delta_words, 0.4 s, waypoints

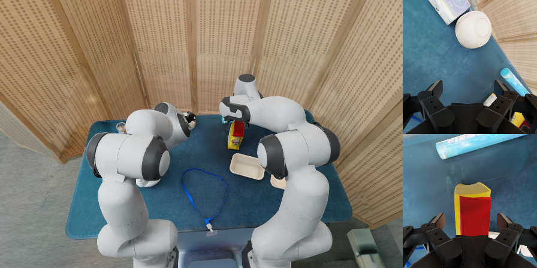R 182 1026 769, 0 100 0, 99 0 -16, 85. L -79 1036 764, 28 88 38, 61 -47 64, 85. Camera 1198, -1 82 57, 100 1 0

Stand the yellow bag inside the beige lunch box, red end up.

R down 33 tipaway 0 L right 0 open 1
